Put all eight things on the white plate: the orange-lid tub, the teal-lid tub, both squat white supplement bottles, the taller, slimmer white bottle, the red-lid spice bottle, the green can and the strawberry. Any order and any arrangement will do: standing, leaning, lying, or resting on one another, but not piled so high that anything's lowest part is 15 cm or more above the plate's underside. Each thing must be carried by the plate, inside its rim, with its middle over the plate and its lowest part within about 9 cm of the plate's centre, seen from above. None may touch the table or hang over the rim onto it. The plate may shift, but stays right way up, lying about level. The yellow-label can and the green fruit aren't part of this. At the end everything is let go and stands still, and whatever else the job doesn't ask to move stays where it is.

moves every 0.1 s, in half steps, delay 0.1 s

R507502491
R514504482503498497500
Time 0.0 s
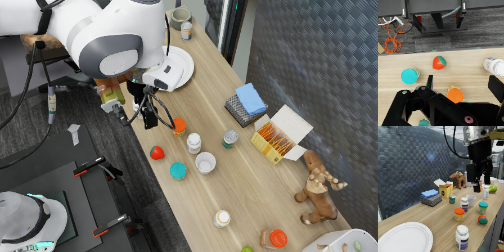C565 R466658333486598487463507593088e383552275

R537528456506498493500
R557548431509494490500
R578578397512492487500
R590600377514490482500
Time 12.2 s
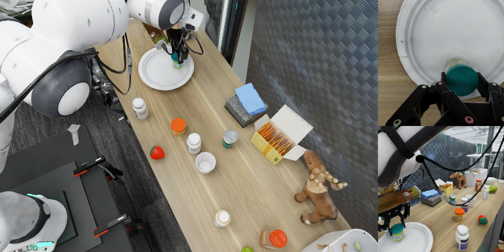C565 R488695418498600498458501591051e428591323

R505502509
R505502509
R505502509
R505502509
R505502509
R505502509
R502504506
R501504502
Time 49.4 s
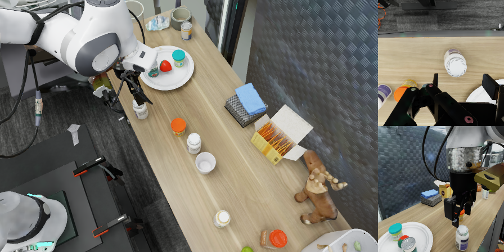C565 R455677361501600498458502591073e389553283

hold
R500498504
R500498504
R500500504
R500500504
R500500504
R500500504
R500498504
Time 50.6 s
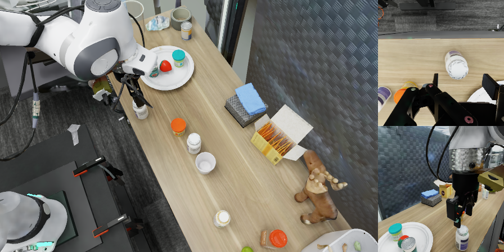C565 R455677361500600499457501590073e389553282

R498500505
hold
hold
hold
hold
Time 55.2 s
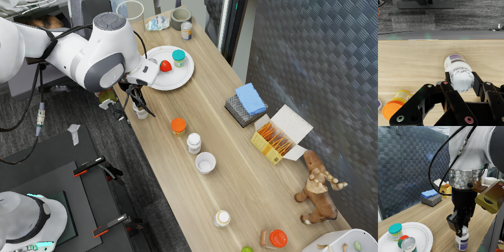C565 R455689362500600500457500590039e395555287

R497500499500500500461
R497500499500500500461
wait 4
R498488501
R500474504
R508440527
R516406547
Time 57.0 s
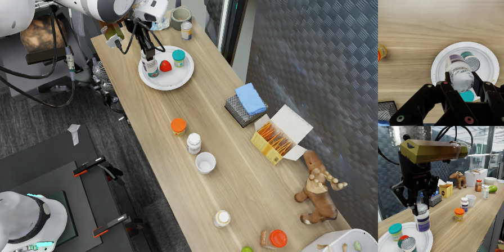C565 R466664400503600502457500590039e406562300

R567526661496500506490
R562534650496500506490
R550542613496500506490
R541544585
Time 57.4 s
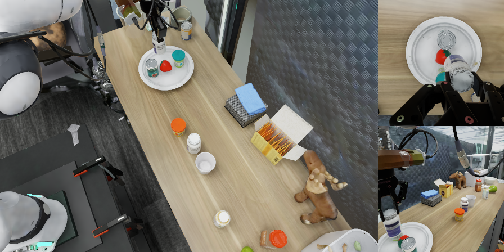C565 R474669422500600501457499590039e419576315

R532530550
R523512526
R515498511
R510490503
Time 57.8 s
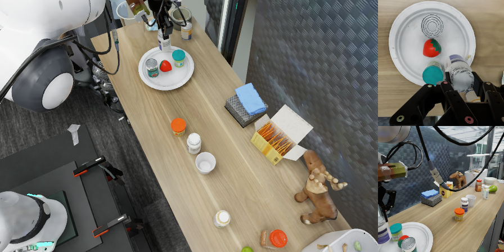C565 R476673427499600501458498591039e423584321

R507488497
R507492495
R507494495
R507496495
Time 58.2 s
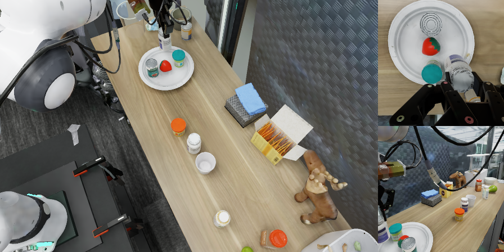C565 R476673428499600501458498591039e423584321

R507496495
R507496495
R507496495
R506496498
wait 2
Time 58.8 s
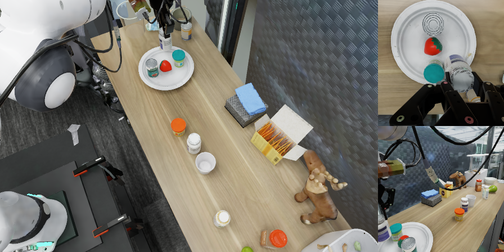C565 R477672427499600500458500591039e423585322

hold
hold
hold
hold
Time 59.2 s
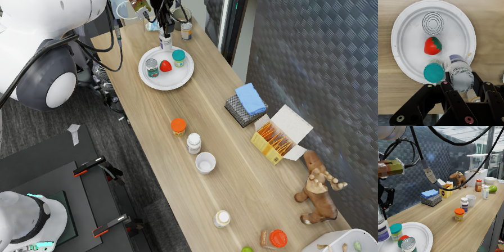C565 R477672427499600499458500591039e423585323

R499512498
R500526496
R501552497
R499572498
R501576502
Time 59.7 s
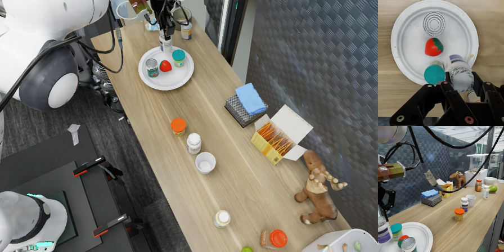C565 R477677426498600498458501591039e424587323

R501572502
R501554504505500496490
R499538503505500496490
R499520503505500496490
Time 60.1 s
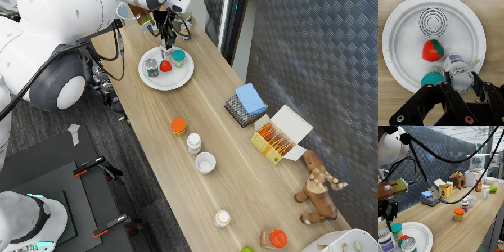C565 R477687427498600498457501590039e425590325

R499508503505500496490
R501502502505500496490
R501502502505500496490
R500502500505500496490
R500502500505500496526
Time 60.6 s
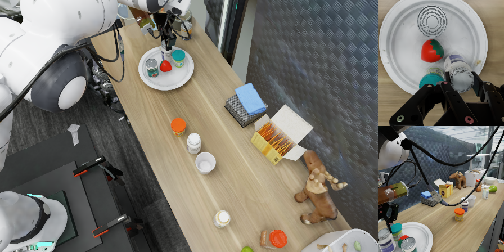C565 R477687427498600498457501590039e425590325

R500502500505502496526
R500502500505502496526
R497502499503502497519
R497502499503500497511
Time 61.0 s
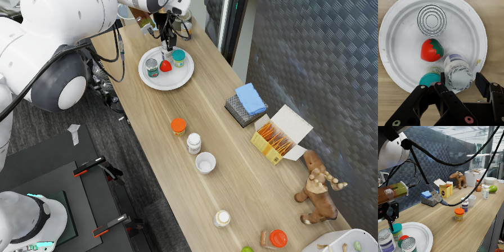C565 R477687427498600498457501590062e425590325

hold
hold
hold
hold
R499502496
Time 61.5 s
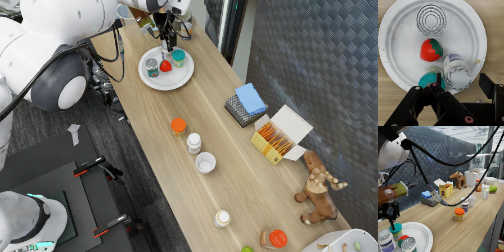C565 R477688427499600499457501590065e425590325

R498500494
R497498493
R498494494
R498478494
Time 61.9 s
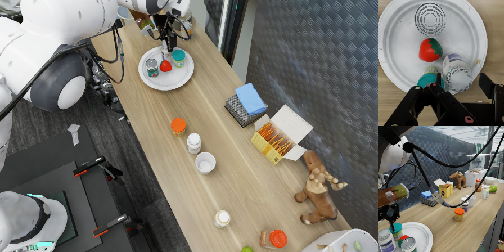C565 R477688428499600499457501590065e425590325

R498464494
R501436480
R504412466
R511420423
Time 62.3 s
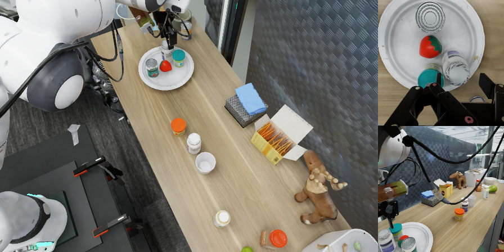C565 R479683428501600501457500590065e424587323

R517436382
R522464341498502505500
R522482320498502507500
R521492312501500508500
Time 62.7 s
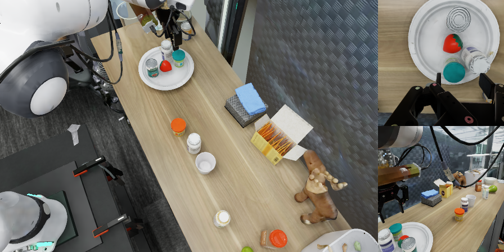C565 R487675408502600498458503591065e422576312

R519496310503500507500
R516496314504500505500
R513494317504500505500
R512492320506500504500
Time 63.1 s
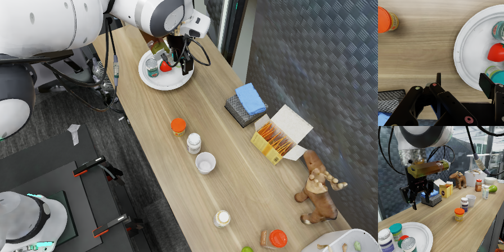C565 R494676380501600497458503591065e418566299

R511490324505500502500
R515490327505500502500
R516490331505500502500
R517492335507500502500
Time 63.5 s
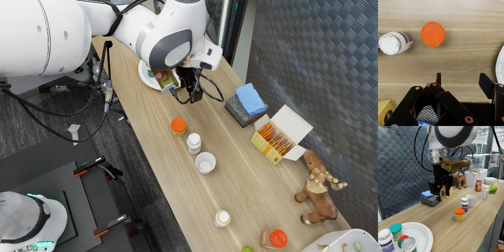C565 R500675352500600497458503591065e412560289

R520492336507500502500
R523494337507498502500
R524494341507498502500
R526494344507500502500
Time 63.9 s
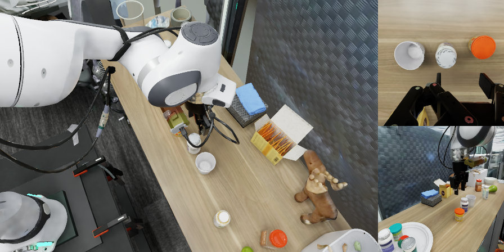C565 R505675328500600497458503591065e409558283

R528494345507500502500
R529494347508500499500
R533494348508498499500
R534494350508498499500
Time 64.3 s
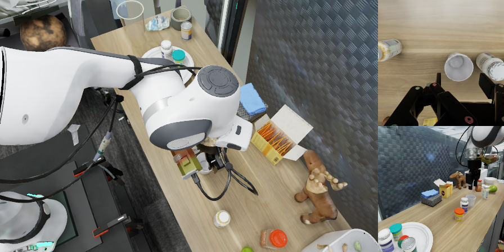C565 R512675299499600497458503591065e407556276

R537494351506498500500
R536494362506500500500
R539494373506500500500
R536494411508500499500
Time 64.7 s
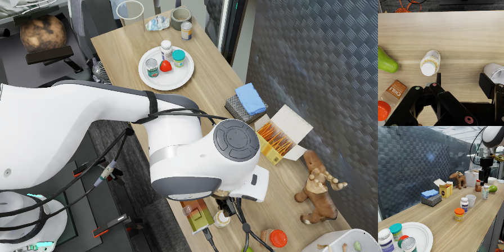C565 R516674274500600497458503591065e408556273

R531498443506498500500
R526502479506498500500
R520504503507498502500
R518504512507500502500
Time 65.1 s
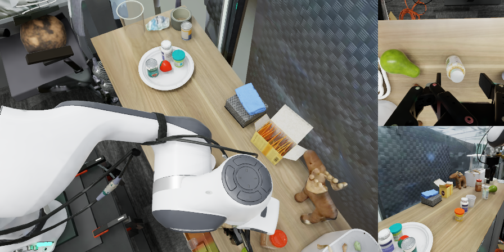C565 R517674268500600497457503590065e408557271

R516502513507500502500
R516500513
R515500511
R513500512
R513500512
R513502512
R513502512
R513502512
R513500512
R513500512
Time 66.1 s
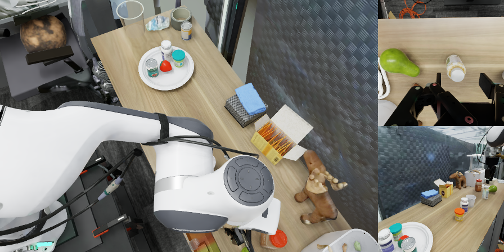C565 R518674268500600498458502591065e409557271

R512500508
R509500507
R507500508
R505500507
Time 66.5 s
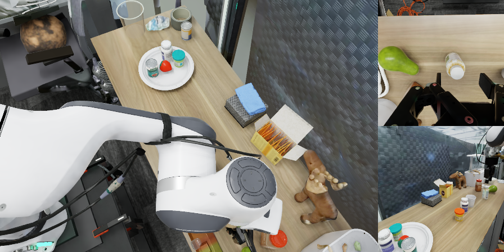C565 R519674269500600499457501591065e410557271

R501500504
hold
hold
hold
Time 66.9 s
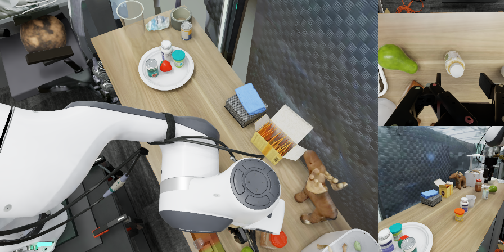C565 R520674269500600500457500590065e411558271

R496498501
hold
hold
hold
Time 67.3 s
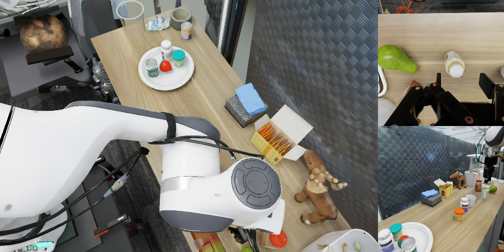C565 R519674269499600500457500590065e411558271

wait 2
R502514499
R504528500
R504548500
R507564502
R509562501
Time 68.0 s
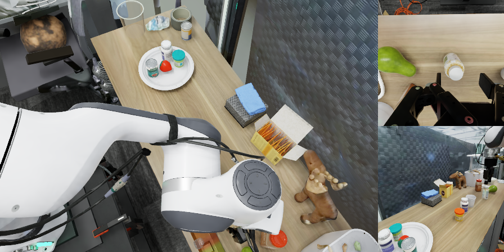C565 R519678269497600500458499591065e413558271

R509556501
R506536500500500494500
R506520500500500494500
R504510499500500494500
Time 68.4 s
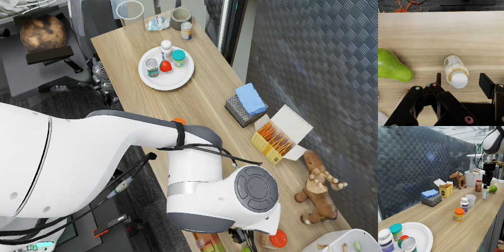C565 R519685270497600500458498591065e417560272

R504506499500500494500
R504504500499500492500
R504504500499500492500
R504504500500500494500
R502506499500500494500
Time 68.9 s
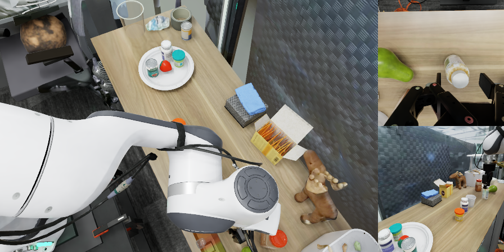C565 R520685270497600500458499591065e417560272

R502506499500500494500
R502506499500500494500
R502506499500500494500
R502506499500500494500
R500504500
hold
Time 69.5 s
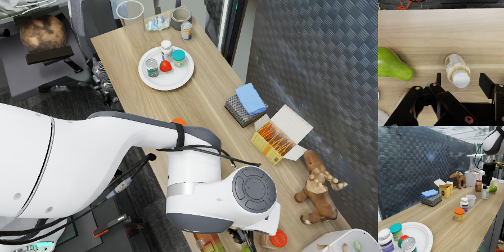C565 R520685269499600500458499591065e417560272

hold
hold
R498496501
R498496501
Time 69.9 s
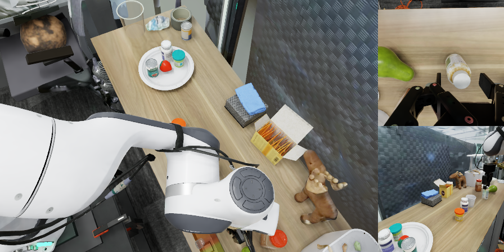C565 R520686269499600500458500591065e417560272

R496496501
R496496501
R496496501
R496496501
R498496501
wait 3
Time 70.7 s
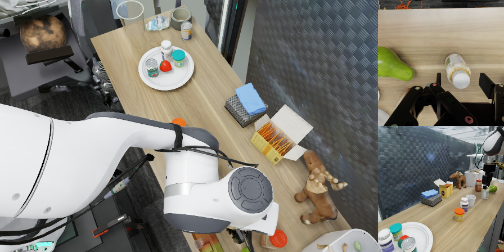C565 R520685269500600500458500591065e417560272

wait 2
R498500501500500500460
R498500501500500500460
R498500501500500500460
R500500500500500500460
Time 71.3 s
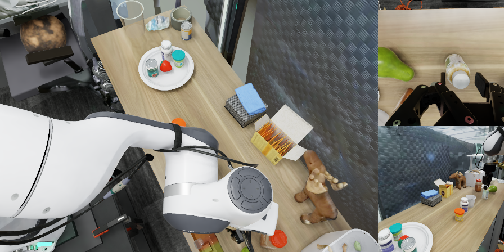C565 R520685269500600500458500591044e416560272

R500500500500500500460
R500500500500500500466
R500500500500500500471
R500500500500500500471
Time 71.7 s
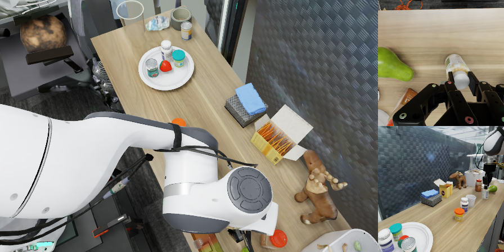C565 R520685269500600500458500591029e416560272

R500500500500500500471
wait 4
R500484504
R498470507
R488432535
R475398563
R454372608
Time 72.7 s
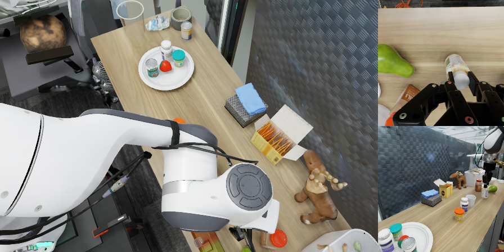C565 R520680273501600501457500590029e412558272

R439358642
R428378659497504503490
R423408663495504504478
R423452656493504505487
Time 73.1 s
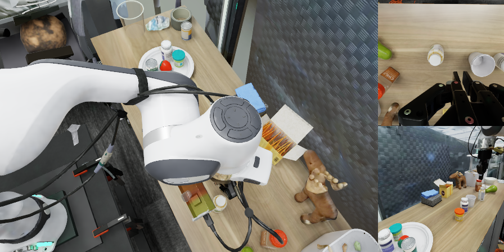C565 R512660297502600503455499589007e400554274

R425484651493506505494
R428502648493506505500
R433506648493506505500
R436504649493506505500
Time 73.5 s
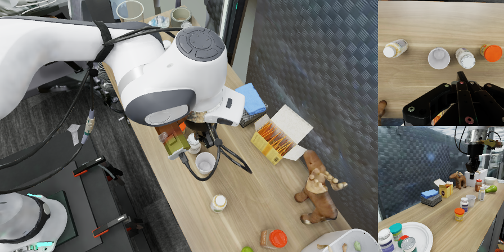C565 R499658326502600502455499589000e395553277

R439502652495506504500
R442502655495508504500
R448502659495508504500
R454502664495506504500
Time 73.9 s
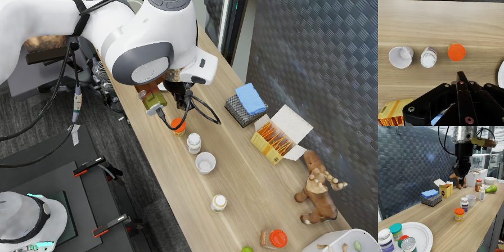C565 R488657351502600503455498589000e395554282

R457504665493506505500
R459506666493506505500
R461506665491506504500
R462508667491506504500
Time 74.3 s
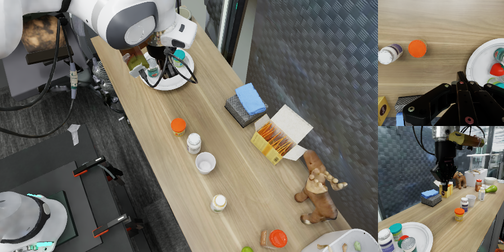C565 R479657373501600504455497589000e399556287

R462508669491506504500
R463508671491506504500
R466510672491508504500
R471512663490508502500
